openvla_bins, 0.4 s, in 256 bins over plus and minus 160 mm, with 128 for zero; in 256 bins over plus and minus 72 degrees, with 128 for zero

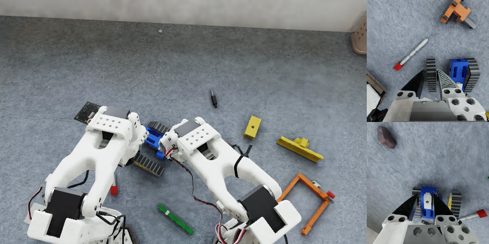R -21 56 538, -15 23 96, -53 80 -27, 14. L -92 54 533, -3 43 90, 47 -79 39, 15. Camera 553, 3 -41 -91

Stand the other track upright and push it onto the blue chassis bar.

128 128 128 128 128 128 0 131 123 129 127 128 128 0
